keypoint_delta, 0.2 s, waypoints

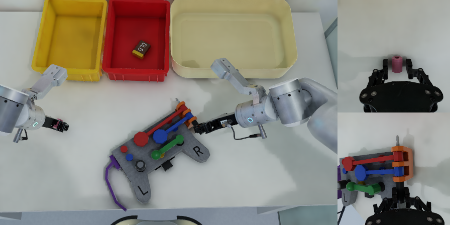R 111 802 277, -60 80 6, 71 50 50, 13. L -269 837 294, 9 97 24, 94 -1 -35, 32. Camera 857, 3 93 37, 100 -3 0

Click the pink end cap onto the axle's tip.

R500500500509507506490494493 L500503500496500501504500498
